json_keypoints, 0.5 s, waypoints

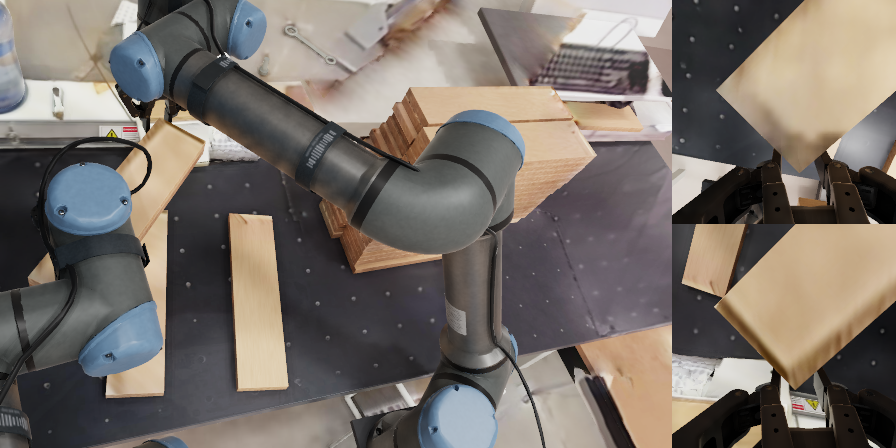R 603 77 222, -9 -2 -100, -19 98 0, 32. L 269 208 215, 10 2 -100, 20 -98 0, 32. Camera -100 216 1007, 47 -41 -78, -27 -91 32
{"right": {"points": [614.1, 78.5, 341.4, 607.8, 50.9, 221.9, 597.6, 102.1, 222.0]}, "left": {"points": [257.5, 205.9, 334.4, 274.2, 182.7, 215.0, 263.7, 233.6, 215.0]}}

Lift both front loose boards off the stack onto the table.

{"right": {"points": [615.3, 203.2, 261.0, 612.7, 175.7, 141.4, 594.6, 223.9, 141.8]}, "left": {"points": [249.9, 268.3, 256.4, 271.5, 247.7, 137.3, 253.4, 296.1, 136.9]}}
